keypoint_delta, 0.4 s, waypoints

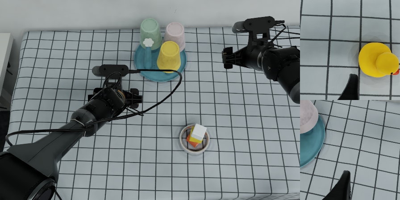R 248 662 441, -11 77 63, 99 1 16, 83. L -92 760 355, 1 86 50, 100 0 -2, 72. Camera 845, 0 91 41, 100 0 0

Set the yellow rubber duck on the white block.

R500500500496500499505500501 L497562533505500499496500498
